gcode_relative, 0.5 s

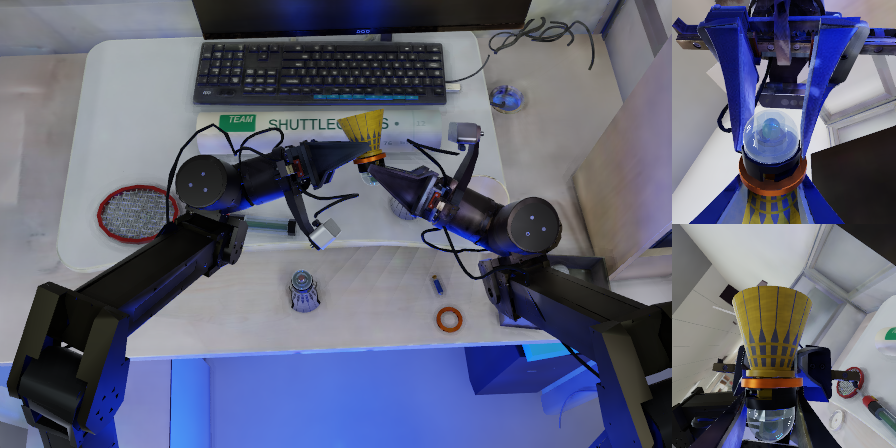R 382 -59 282, 39 88 26, 58 -3 -81, 32. L 407 -40 299, 13 -95 27, 54 -16 -82, 34. Camera 14 5 909, 43 -2 -90, -5 -100 -1

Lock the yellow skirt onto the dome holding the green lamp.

T1 G91 G1 X-3.3 Y-0.8 Z-2.6 A-1.3 B-0.6 C-0.8 S0.0
T2 G91 G1 X3.8 Y0.4 Z2.4 A1.2 B0.3 C0.9 S0.0
